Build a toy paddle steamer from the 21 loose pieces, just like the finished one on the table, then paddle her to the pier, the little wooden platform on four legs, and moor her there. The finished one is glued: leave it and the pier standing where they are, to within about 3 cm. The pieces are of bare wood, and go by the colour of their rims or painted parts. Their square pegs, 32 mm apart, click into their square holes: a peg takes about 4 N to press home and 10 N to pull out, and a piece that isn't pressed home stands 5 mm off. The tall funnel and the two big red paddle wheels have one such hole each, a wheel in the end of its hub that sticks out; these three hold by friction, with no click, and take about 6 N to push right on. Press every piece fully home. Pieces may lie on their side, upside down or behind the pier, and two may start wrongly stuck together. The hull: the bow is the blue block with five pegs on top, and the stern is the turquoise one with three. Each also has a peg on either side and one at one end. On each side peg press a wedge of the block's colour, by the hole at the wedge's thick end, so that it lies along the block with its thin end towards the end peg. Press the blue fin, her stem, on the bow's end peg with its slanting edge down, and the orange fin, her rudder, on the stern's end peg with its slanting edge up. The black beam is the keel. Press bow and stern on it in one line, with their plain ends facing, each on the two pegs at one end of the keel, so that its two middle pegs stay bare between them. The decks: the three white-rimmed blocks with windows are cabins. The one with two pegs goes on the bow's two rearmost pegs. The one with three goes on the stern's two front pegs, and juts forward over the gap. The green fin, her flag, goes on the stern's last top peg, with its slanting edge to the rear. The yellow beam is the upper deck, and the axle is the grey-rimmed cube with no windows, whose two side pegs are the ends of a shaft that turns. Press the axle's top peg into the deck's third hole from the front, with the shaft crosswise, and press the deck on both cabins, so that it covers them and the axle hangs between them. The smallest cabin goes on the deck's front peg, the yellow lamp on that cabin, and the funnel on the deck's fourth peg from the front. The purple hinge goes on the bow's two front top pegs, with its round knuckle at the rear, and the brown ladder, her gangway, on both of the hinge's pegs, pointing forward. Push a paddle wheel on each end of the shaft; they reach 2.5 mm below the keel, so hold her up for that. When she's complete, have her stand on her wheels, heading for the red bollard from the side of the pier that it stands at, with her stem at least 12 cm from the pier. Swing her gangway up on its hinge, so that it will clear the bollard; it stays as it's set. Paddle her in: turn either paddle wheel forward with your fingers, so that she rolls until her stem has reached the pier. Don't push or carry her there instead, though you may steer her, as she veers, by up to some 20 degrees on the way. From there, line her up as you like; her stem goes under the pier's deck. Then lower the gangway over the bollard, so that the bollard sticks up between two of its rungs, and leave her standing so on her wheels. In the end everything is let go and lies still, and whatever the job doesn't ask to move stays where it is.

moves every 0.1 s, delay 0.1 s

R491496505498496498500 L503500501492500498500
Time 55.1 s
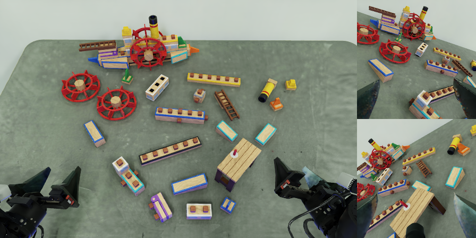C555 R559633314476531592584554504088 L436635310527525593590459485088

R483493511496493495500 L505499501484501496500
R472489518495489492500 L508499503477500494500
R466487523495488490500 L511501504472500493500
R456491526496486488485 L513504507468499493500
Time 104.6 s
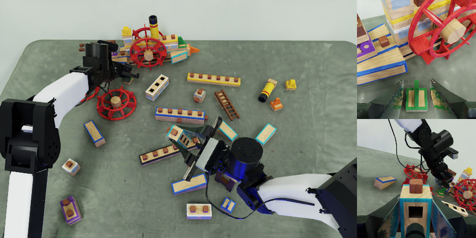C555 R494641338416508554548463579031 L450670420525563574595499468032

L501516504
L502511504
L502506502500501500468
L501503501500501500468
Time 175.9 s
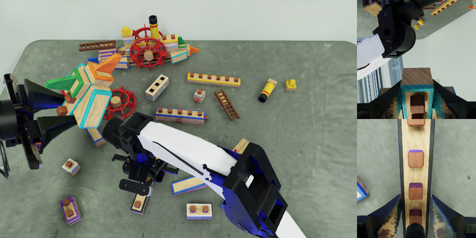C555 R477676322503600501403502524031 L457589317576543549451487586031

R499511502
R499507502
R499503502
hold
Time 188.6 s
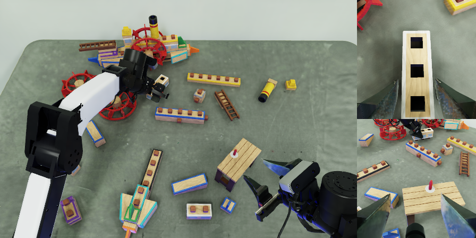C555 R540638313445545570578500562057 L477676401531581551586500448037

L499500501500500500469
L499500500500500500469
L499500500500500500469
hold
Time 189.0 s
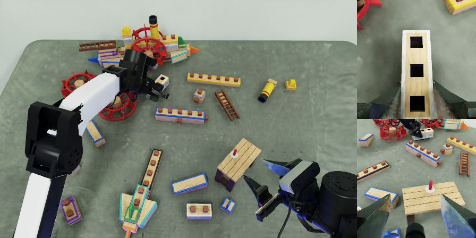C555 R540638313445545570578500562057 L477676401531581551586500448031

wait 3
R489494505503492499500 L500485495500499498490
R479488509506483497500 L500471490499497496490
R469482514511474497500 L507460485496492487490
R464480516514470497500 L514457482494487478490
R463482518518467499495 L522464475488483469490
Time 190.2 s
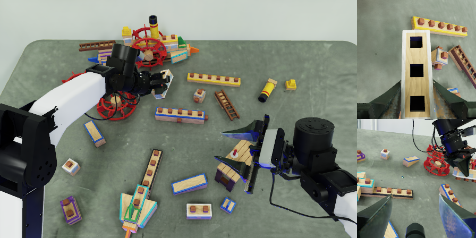C555 R518630325409529530522473594053 L487654384558567545579441485031

R479500511519476506500 L523464462474485463490
R479503507514484504500 L520466457471488464490
R477504504509490503500 L518467455469489465490
R485502501504495501500 L514468451467492467490
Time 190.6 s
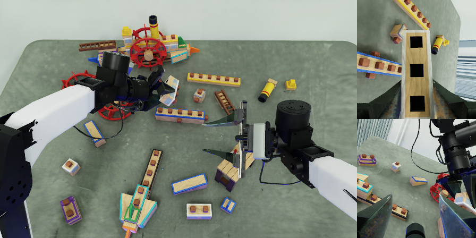C555 R509631329403519513503456590053 L494643368578551536546414524031

R495502501 L513468448466494469490
L509470445463497472490
R500503500 L507472443462500474490
R500503500 L503476444463502478490
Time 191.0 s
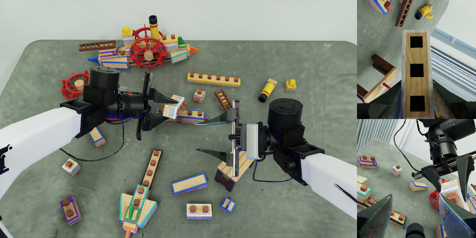C555 R508630329402519512502455589053 L497633347592534521513424564031

R500503500 L501479446465503481490
R500503499 L500483455470504486490
L499487462475504489490
L499491479486503494490
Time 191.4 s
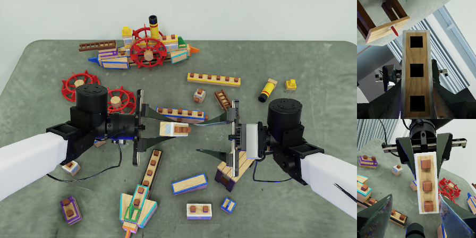C555 R508631329403519511502455589053 L497628330598521507504452588031

L500494492494501497490
L501496499
L501496499
L501497499
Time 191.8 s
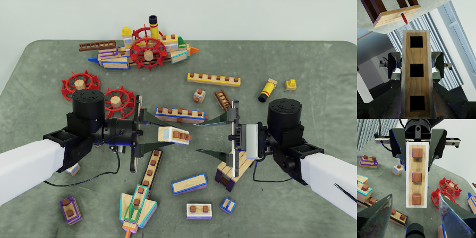C555 R508631329403519511502456590053 L497627328598519505503457590031

L501497499
hold
hold
hold
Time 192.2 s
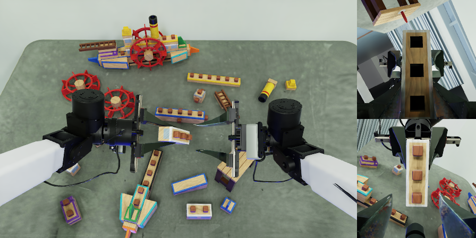C555 R508631329403519511502456590053 L497626328598518505503457590031

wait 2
R491502503499500501500
R482503505499499502500
R475503506
R475501507
R480501506
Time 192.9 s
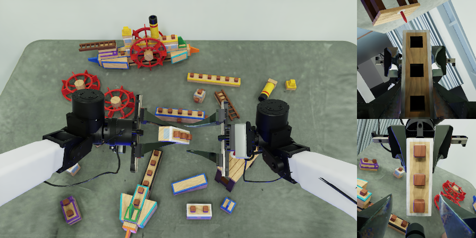C555 R500633329402518509500457590053 L497626328598518505503457590031

R487500506
R494499505500502500460
R498499504500502500460
R500499503500502500461
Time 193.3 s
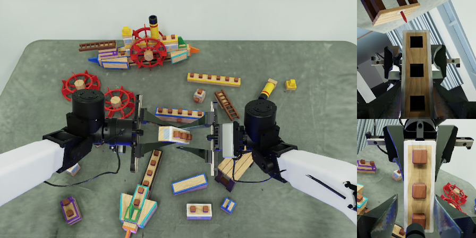C555 R496633330402518510501456590031 L497627327598518505503457590031

R500500502500501500469
R500500502500501500469
R500500502500501500469
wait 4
L499500501501500500519
L499500501501500500519
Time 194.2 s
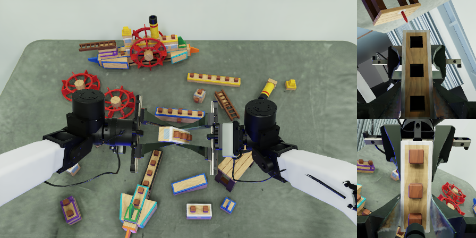C555 R496633331402518510501457590031 L497627328598518505503457590032

L500500500500500500516
R499499498
R499499498
hold
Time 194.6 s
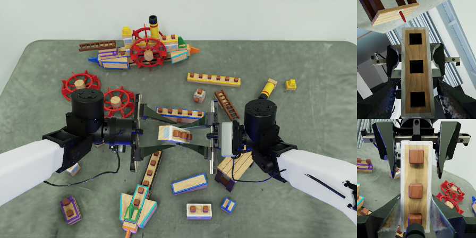C555 R496634331402518511502457590031 L497626328598518506503456590048

hold
L483499499500500501500
L466496500502500501500
L454493501510498502508
L451493500517496503508
R492499504490503498490 L452495501528494507508
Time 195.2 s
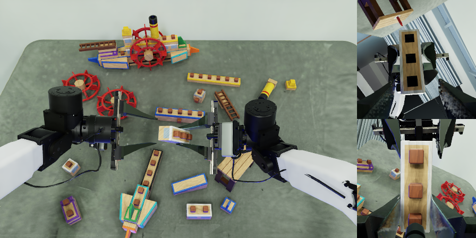C555 R496633331402518511502457590031 L481623329597520513500447585055

R484498509480506496490 L453498503536492510500
R477504513469511493490 L455500503541491514500
R474511514462513491490 L455501504542490517500
R472518511458516489490 L456502502541490521500
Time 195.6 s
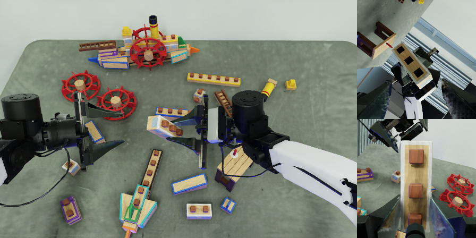C555 R488632334405528512508485599031 L464622329591523535502415552059

R472523508457518487490 L456503500540490524500
R474527502458520485490 L457505497538491528500
R476528499460522483490 L457506496537492530500
R479528494462524481490 L458508493534492533500
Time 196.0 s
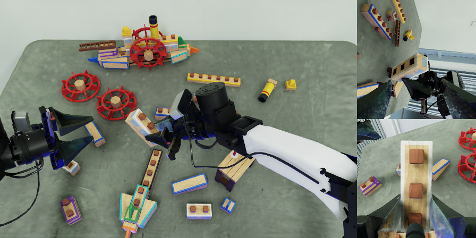C555 R478639335413547512527526593031 L449623328578528556524404514059

R482528490464526480490 L459508492533493535500
R486528485467528478490 L460509490530493537500
R490527482470530477490 L461511489527493539500
R496524477474532475490 L463512487524494541500
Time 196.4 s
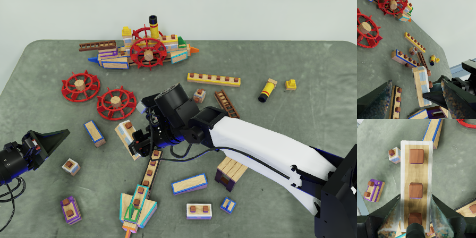C555 R468648329435575510565549558031 L432627324554533578568428483059

R500522474478534473490 L464512486521494542500
R506518471484536472490 L467512485517495541500
R512516470489537470490 L470512486513496539500
R518512471496537471490 L476511488509497533500
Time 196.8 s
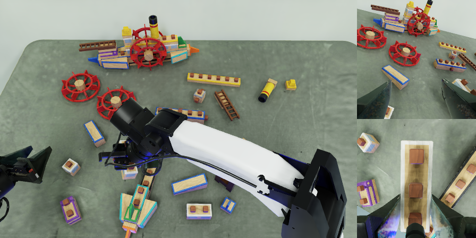C555 R467653317467594512594531516031 L419632319530536589594475479059

R522510473502535471490 L481510489506497528500
R522511480506528476490 L489505493504499516500
R520512487508522481490 L496502497502500507500
R516515496506513488490
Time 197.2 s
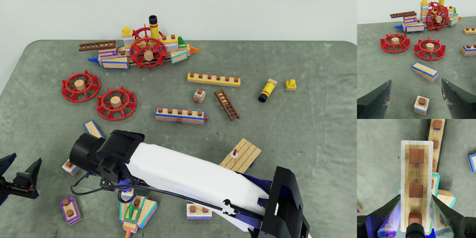C555 R471656307499598520599504484031 L414635316518537591598499481059

R512517502505507493490
R508512504504503496490
R505504506504502497490
R504499506503501497490
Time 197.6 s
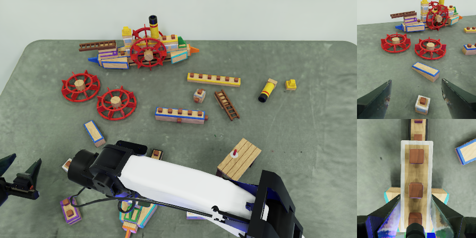C555 R472661306504597522598501478031 L414635316518537591598499481059

R505499505503501497490
R507501504503501496490
R507502504503501496490
R505501503502500497490
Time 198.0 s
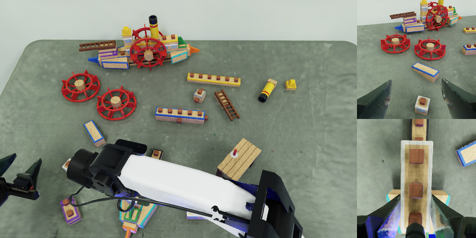C555 R473660307505597524597501477031 L414635316519537591598499480059

R503500502
R502500501
hold
hold
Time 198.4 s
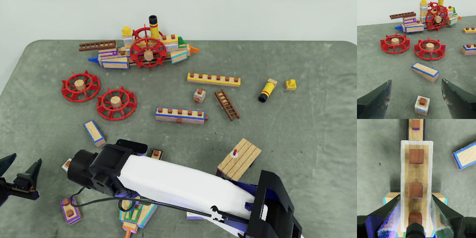C555 R473660307506597525597499477031 L414635316519537591598499480059

hold
R499501497499500501490
R498501494499500503490
R497501495499499503490
R495498496499499504490
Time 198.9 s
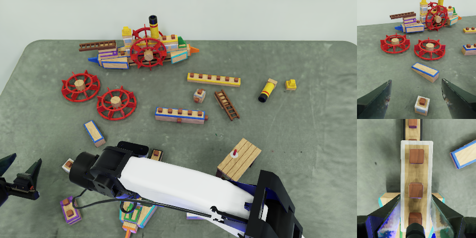C555 R474661307507597525597499477031 L414635316519537591598499480059

R496499497
R497500498
R497500498
R497499498
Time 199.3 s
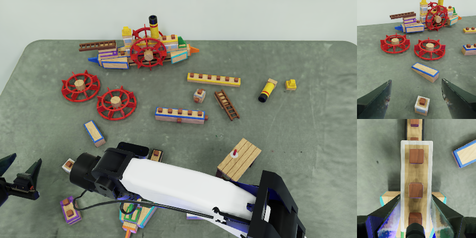C555 R474662306506597525597500478031 L414635316519537591598499480059

R497499498
R497499498
R497499498
R497499498
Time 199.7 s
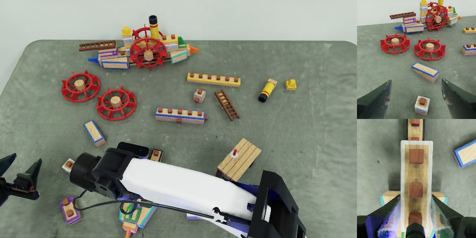C555 R473662306505597524597501478031 L414635316519537591598499480059

R499499498
R499499499
hold
hold
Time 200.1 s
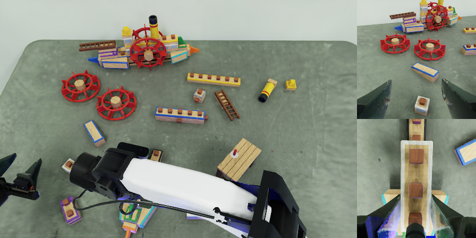C555 R473662306504597524597501478031 L414635316519536591598499480059

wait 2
R500501500
R500501500501500500490
R500502500
R500502501
R500503501
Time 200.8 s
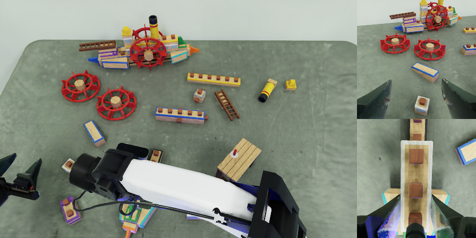C555 R473662306504597524598502478031 L414635316519536591598499480059

R500503501
R501505500
R502507499500500498490
R503510497498500497490
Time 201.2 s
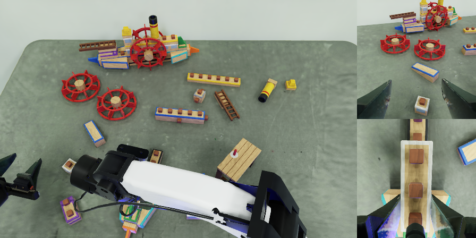C555 R473663306504597524598502478031 L414635316519536591598499480059

R504514496497500497490
R504515495497500497490
R504517495496500497490
R504516495496500497490
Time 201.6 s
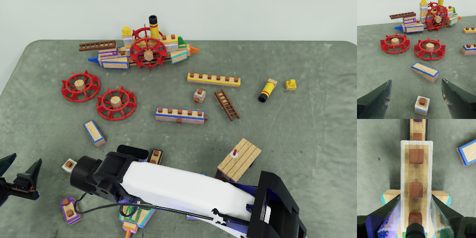C555 R473664306504597525598502478031 L414635316519536591598499480059

R503515495496500497490
R501508498498500499490
R499501501500500500490
hold
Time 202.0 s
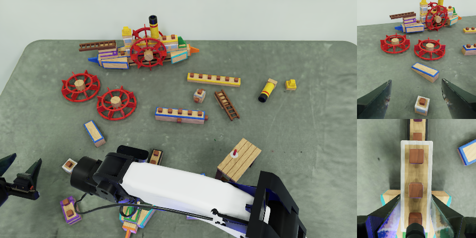C555 R473664306504597525598502478031 L414635316519536591598499480059

R501504500
R501505500
R501505500
R500505500
R500506500
R500505499
R500505499
R500504500
R500504500
R500503499
R500503499
R500503499
R500503499
R500503499
R500503499
